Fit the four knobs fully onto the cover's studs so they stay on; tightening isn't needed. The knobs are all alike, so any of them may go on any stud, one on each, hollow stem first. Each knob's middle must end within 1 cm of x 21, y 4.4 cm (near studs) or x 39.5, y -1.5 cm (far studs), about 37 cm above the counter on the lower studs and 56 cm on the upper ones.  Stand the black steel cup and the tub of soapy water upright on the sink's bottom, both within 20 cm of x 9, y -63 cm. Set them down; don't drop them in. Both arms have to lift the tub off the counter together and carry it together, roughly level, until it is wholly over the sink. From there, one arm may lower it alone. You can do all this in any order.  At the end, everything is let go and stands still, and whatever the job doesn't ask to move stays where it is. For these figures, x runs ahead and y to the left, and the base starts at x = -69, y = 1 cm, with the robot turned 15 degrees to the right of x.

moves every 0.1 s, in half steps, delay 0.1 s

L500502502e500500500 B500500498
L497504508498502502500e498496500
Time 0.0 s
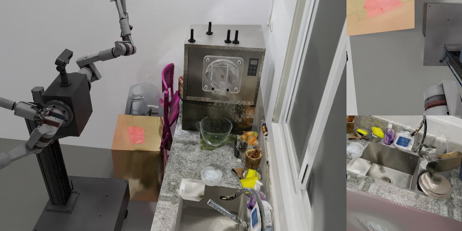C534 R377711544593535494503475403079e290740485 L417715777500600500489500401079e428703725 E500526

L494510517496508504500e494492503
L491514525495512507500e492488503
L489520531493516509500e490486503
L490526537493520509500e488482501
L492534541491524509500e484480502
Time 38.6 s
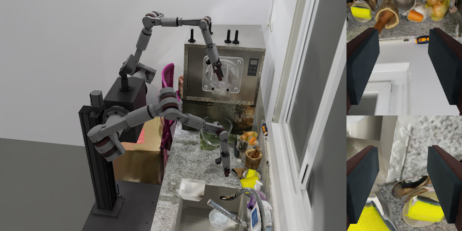C534 R569829585515597520495481598038e492696545 L562719673538592489526501597038e457657725 E503541

L384350641504480479500e346494576
L378376631502482480500e353510572
L383400616500484482500e367520566
L391424601498486486500e388526557
L409446581499490488500e409528547
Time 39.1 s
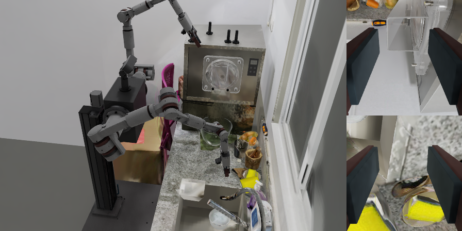C534 R569829585515597520495481598038e492696545 L529685710555584500508495600038e419658744 E503541

L430464558499492492500e433524534
L458480533498494496500e462516519
L485494512e485506508
hold
hold
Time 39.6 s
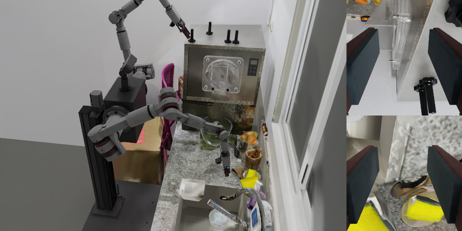C534 R569829585515597520495481598038e492696545 L519680719558582502503496600038e406663752 E503541

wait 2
L494478539499496488500e475514529
L482442609492490469500e435540580
L476436620490490467500e430550589
L483470562494496483500e463528549
L495496513
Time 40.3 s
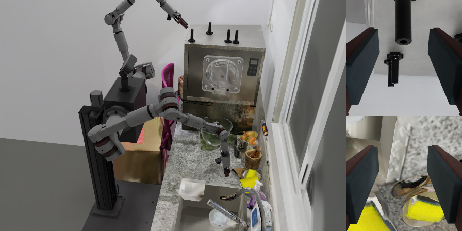C534 R569829585515597520495481598038e492696545 L516670738571570502497500600038e398668762 E503541

hold
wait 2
R500500504e502502502
R504504514498498500500e507508507
R507510527494496501500e514516515
R509514541492496501500e519524522
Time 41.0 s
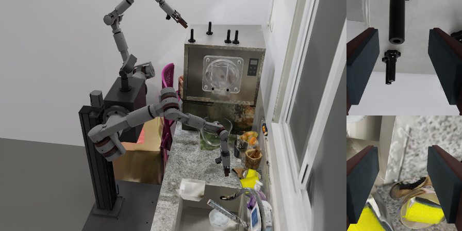C534 R570830587515597518494483598038e494699547 L516671738571570502497500600038e397669763 E503541

R512516555492496499500e523530528
R517516564490496497500e526538531
R520516574490496497500e528544537
R524516584489498493500e529548543
R528512589491502491500e527552545
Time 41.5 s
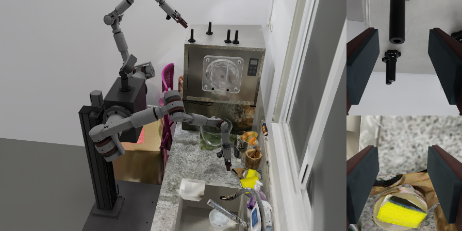C534 R574833602517598509491492599038e499707554 L516671738571570502497500600038e397669763 E503541

R531506595493504489500e526554547
R535502597494506485500e522556550
R533496599496508482500e520556550
R533490597498512482500e516556551
R531486593502514482500e512554549
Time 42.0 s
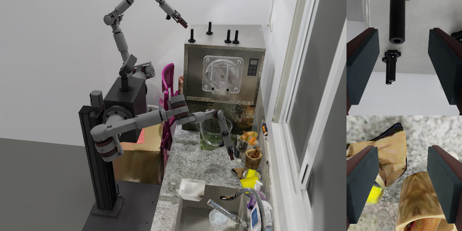C534 R584833625531595501498500600038e505721566 L516671738571570502497500600038e397669763 E503541

R528482585504516481500e509550545
R524480574504518481500e505546542
R522480566506516483500e502542538
R516482555507514487500e502536532
R513484541507514489500e501528526
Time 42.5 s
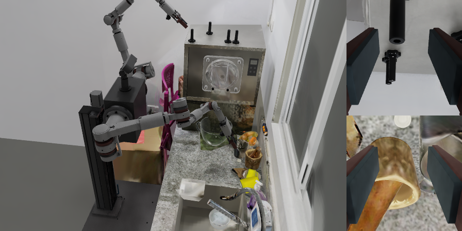C534 R592827644546589498514496599038e507732577 L516671738571570502497500600038e397669763 E503541

R508488531505510491500e500520520
R504494518504504496500e499512512
R501500508e500506504
hold
hold
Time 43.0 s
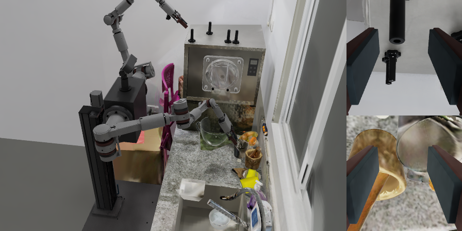C534 R593825650551586497519492598038e507737581 L516671738571570502497500600038e397669763 E503541

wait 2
R506510499
R510520497
R512526497
R512528497e504540504
R508520497e504540502
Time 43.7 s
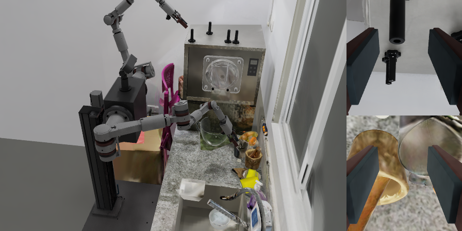C534 R596830649551586497519492598038e508740581 L516671738571570502497500600038e397669763 E503541

R506522499
R512524497
R514526496
R512526499e499538512
R508520499e499536508
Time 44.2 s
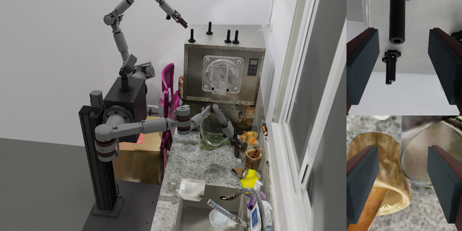C534 R599835648551586497519492598038e508748582 L516671738571570502497500600038e397669763 E503541

R506524501500502502500
R512524499
R512524501
R512528501
R508522499
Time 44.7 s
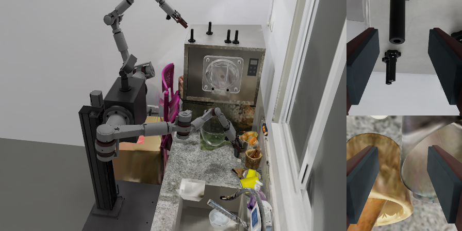C534 R602840648551586497520492598038e508756584 L516671738571570502497500600038e397669763 E503541

R500512502500500502462
R498502502500500500462e498514502
R498504502502500500474
R500502500500500500493
R500500498498500500493
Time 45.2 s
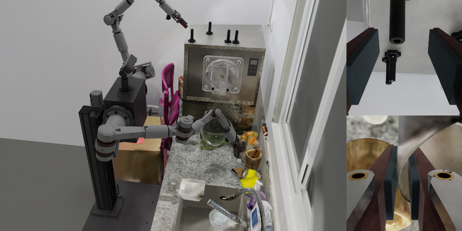C534 R603843648551586497520491598008e507761585 L516671738571570502497500600038e397669763 E503541

R500500500500500500493
R500468500
R500436500
R502406496
R501390490
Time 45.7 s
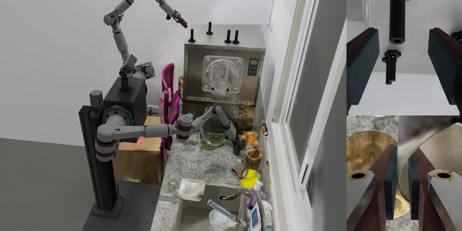C534 R602835648549587497520492598008e508758583 L516671738571570502497500600038e397669763 E503541

R489388473
R476392463
R487438473
R501480492
hold
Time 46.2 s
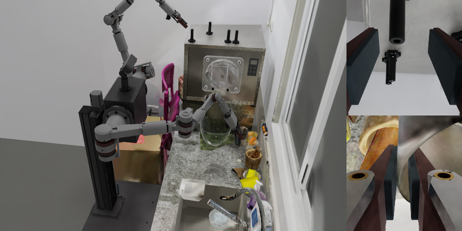C534 R600812641551586496520492598008e510745574 L516671738571570502497500600038e397669763 E503541

hold
hold
hold
hold
hold
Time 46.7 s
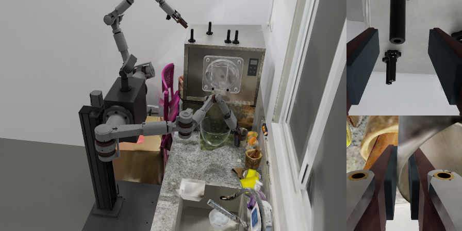C534 R599813641550587496521492598008e510745572 L516671738571570502497500600038e397669764 E503541

R502502500500498500493e500498496
R504502496500490500493e502490482
R507506489500480498493e503478459
R509512477500474498493e503466439
R506518463500470500493e500456426
R496526446502466502493e494446410
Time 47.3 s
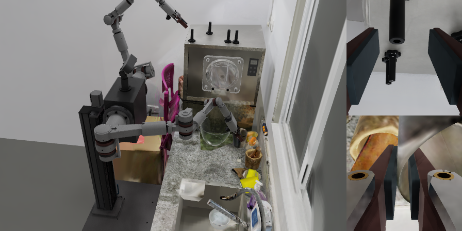C534 R600815640550586506504491599008e510740564 L516671738571570502497500600038e397669763 E503541

R484536425502466504493e486440397
R471544401505470506493e476434392
R457546384509476507493e465430387
R445544365511484509493e455430386
R436540356515492510493e445434389
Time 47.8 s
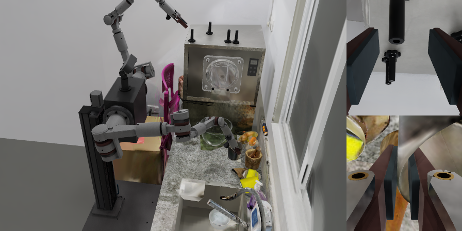C534 R590827616540587528475482595007e502722535 L516671738571570502497500600038e396669763 E503541

R435532350519500508493e436438393
R435522350521508504493e431442401
R437514354520516502493e427448410
R442508364520520500493e429458421
R450502381518520498493e434468433
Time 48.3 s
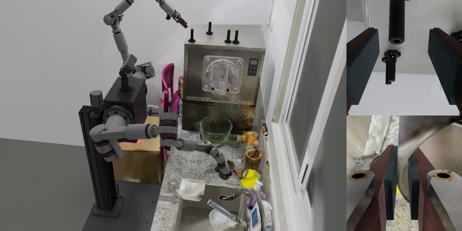C534 R574833583539583540481465591007e488709513 L516671738571570502497500600038e397669763 E503541

R461502400514520496493e444476448
R471500425510516497493e458484463
R481500454506510497493e475490479
R494498483e489496493
R500500496
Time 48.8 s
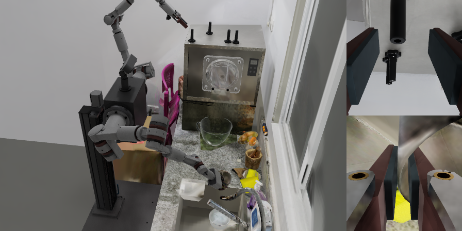C534 R565833563547578542492456589007e477704502 L516671737571570502497500600038e397669764 E503541

hold
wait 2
R496514496500502502493e507502505
R483552490501506506493e524512515
R463600476499510510493e544526529
R445638456497516512493e561540541
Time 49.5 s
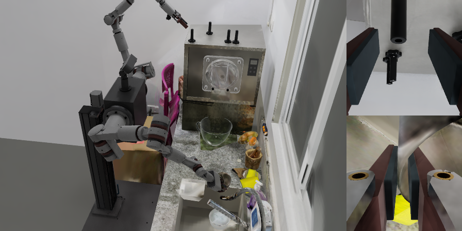C534 R564839562547578541496455589007e479706504 L516671737571570502497500600038e397669764 E503541

R434658431491522513493e571552552
R424662402483524510493e576564562
R421650376475522507493e574572568
R423628360466520504493e566574569
R433596359464516498493e556574566
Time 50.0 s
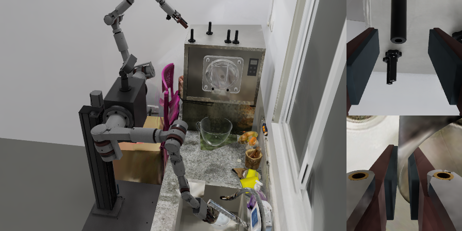C534 R544881533548586516520472594007e497721519 L516671737571570502497500600038e397669764 E503541

R447564373465510496493e545566559
R460538398470506498493e532552547
R477518440480502498493e517530528
R491506479492500501493e507512511
R498502496
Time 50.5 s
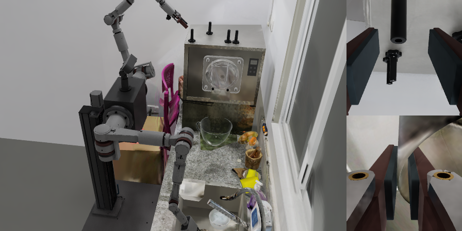C534 R535891512550587495525492597007e506734530 L516671737571570502497500600038e397669764 E503541

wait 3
R500502500
R500504500
R500506498
R500506498
R502506500
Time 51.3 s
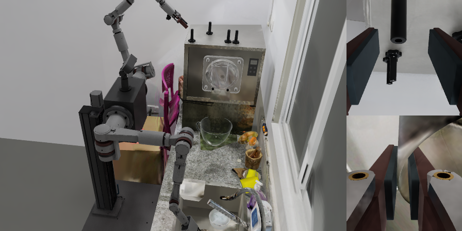C534 R536891512550586494524492597007e506734530 L516671737571570502497500600038e397669764 E503541

R500506500
R500506500
R500506500
R500506500
R500506500
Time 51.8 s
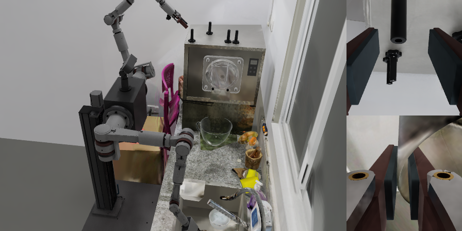C534 R536892512550586494524492597007e506735530 L516671737571570502497500600038e397669764 E503541

R500506500
R500506500
R500506500
hold
R500504500
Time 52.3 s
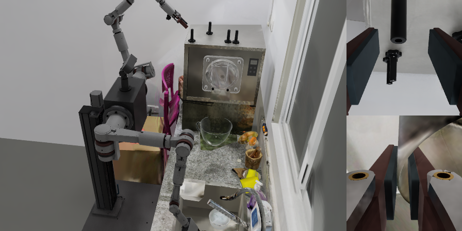C534 R536893511550586494524492597007e506736530 L516671737571570502497500600038e397669764 E503541

R500500500
R500500500
hold
hold
R500500500500500500524
R500500500500500500524
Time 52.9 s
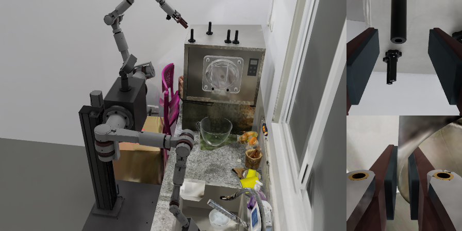C534 R536893511551586494525492597010e507737530 L516671737571570502497500600038e397669764 E503541

R500500500500500500520
hold
hold
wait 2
R500452500
R500406500
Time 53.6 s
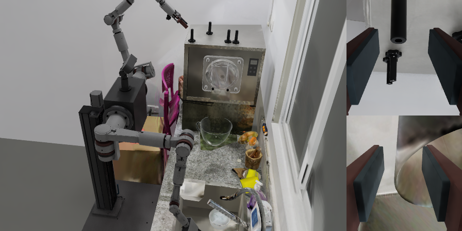C534 R534891512549587495525492597030e505731532 L516671737571570502497500600038e397669764 E503541

R509384509500500498540
R510384519500500498540
R511392541500500498536
R515400559500500498517
R517414577500498500506
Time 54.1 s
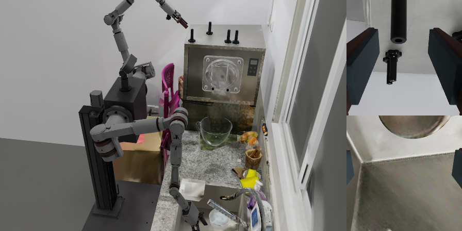C534 R536866518550586494525492597074e499709539 L516671737571570502497500600038e397669764 E503541

R518420584
R518424588
R518426588
R518424586e441434583
R518420584e430436577
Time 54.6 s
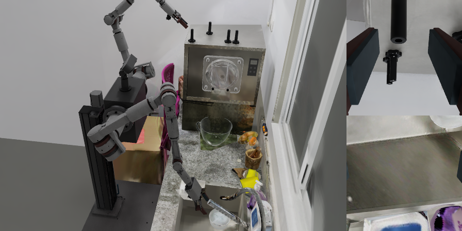C534 R540844542549587494525492597077e486688565 L516671737571570502497500600038e397669764 E503541

R517414579
R517410575
R511446541
R507482511
hold
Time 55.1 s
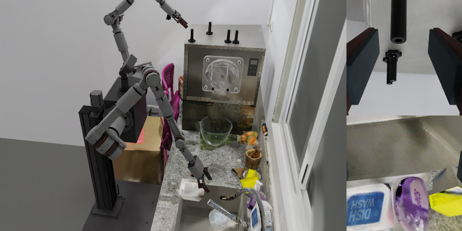C534 R544827556551586495523492597077e472677580 L516671737571570502497500600038e397669764 E505540

hold
E606414
E606414
E563457
E516492
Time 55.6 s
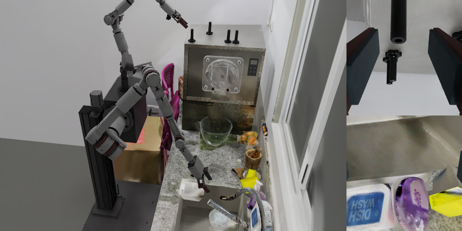C534 R544827556551586495523492597077e472677580 L516671737571570502497500600038e397669764 E522525

hold
hold
L507510498
L514518495
L516522496
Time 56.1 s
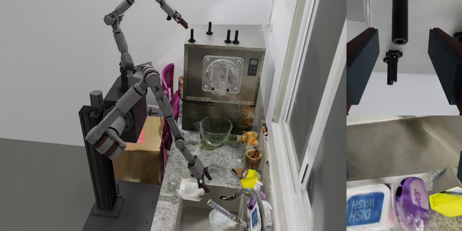C534 R544827556551586495523492597077e472677580 L517672737571570502497500600038e397669764 E524524

L513520497
L515520498
L517522498
L518524501
L516520500
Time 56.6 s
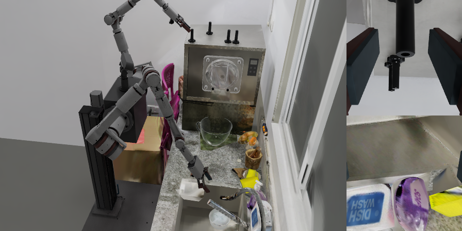C534 R544827556551586495523492597077e472677580 L522678736571570502497500600038e397669764 E524524

L515518500
L516520500
L520522501
L516520500
L508510500499500502461
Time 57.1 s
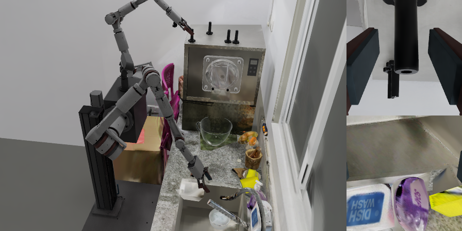C534 R544827556551586495523492597077e472677580 L526683736571570502497500600038e399668765 E524524

L502502501499500502461
L500500500500500500473
L500500500500500500485
L500502500500500500485
L500500500500500500485
L500474500
L500448500
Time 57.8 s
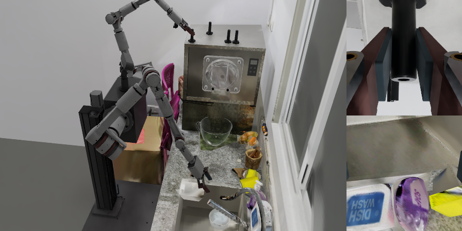C534 R544827556551586495523492597077e472677580 L526681736570571502497500600016e401667764 E524524

L502418499
L502398499
L501392488
L500392475
L501438482
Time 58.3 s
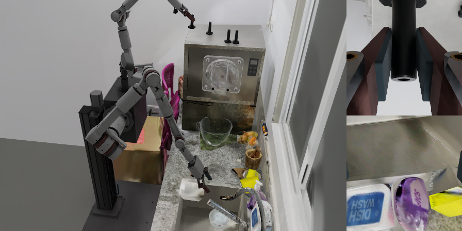C534 R544827556551586495523492597077e472677580 L526658735571571502497501600016e410662759 E524524

L504484493
hold
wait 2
R504502516504500501500e501500496
R514504559516500502500e504498478
R528502617532500504500e507496450
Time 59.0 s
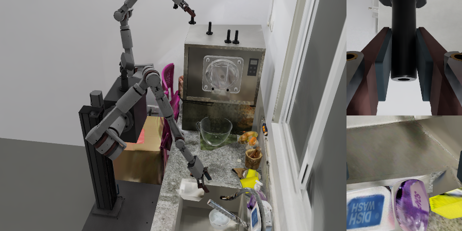C534 R544828559550587497524489596077e472677578 L526653733571571502497500600016e414660755 E524524

R539486667544498505500e509494426
R553450704555496504500e507496409
R563402725565496503500e505500394
R572348723568496501500e502504383
R573292703568496499500e494508379
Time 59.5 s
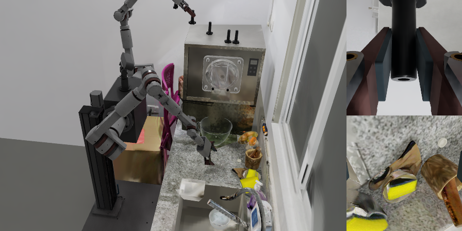C534 R556814608545580539523447582077e473676557 L526653733571571502497500600016e414660755 E524524

R571246665567496495500e489514382
R567216617566496492500e484518386
R557210568560496493500e482520396
R543226524551498493500e480520410
R529262493542500490500e480518427
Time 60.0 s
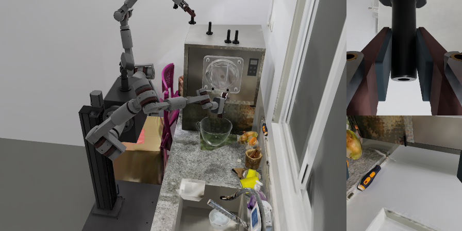C534 R572745642545544578518410540077e470680529 L526653733571571502497500600016e414660755 E524524

R516320477531500492500e484516444
R507394481517500496500e490510468
R504460491506500500500e497504489
R503494497
hold
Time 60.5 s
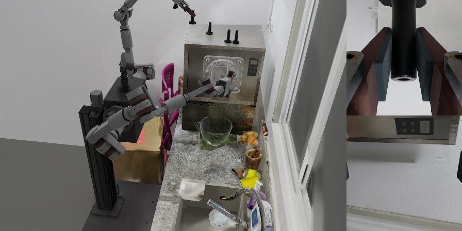C534 R576713638546526585514403522077e467683518 L526653733571571502497500600016e414660755 E524524

hold
hold
R497494510501498498500e507508498
R495480534505492495500e527524499
R493462560512484493500e550544499
R496444569517482492500e568564501
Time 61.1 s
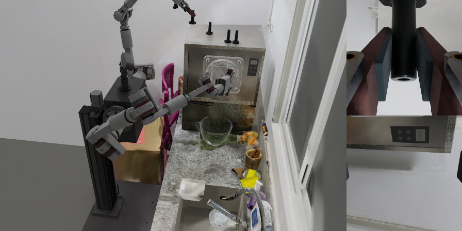C534 R574710644543523588511403520077e471686518 L526653733571571502497500600016e415660755 E524524

R505430561521484491500e572576500
R514420543523486490500e570582502
R522426520523492491500e559578503
R524440502520496495500e545564501
R517464496511498497500e527540501
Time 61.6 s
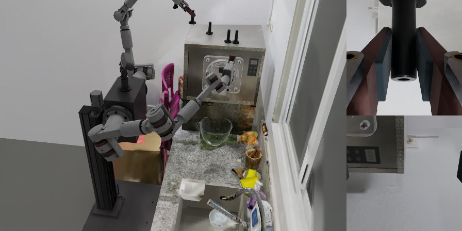C534 R577691655534503594500400503077e487704519 L526653733571571502497500600016e414660755 E524524

R509486496e510516501
hold
hold
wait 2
L508504492496500501490e504498501
L532516471487502503490e521494506
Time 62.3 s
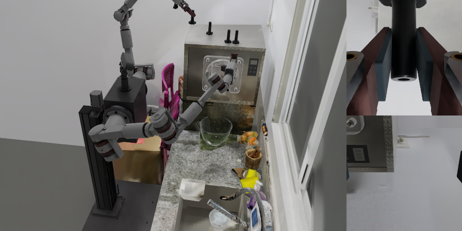C534 R579689654533499594499400500077e490708519 L526654733571571501497501600016e416659756 E524524

L561530441474504506490e542490513
L584544416458504510490e565488521
L598554395446502517490e582488526
L601560384436498523490e598490530
L602560380428494529490e603496533
